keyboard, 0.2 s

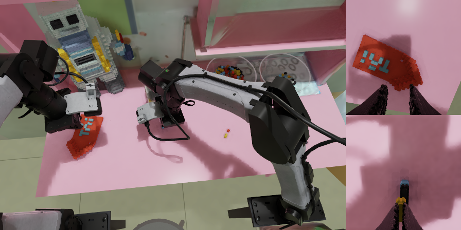R -18 663 289, -11 99 -6, -30 2 95, 6. L -259 545 236, 13 99 3, 28 -1 -96, 24. Camera 704, 0 90 43, 100 0 0

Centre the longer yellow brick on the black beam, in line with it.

R> f1 x4
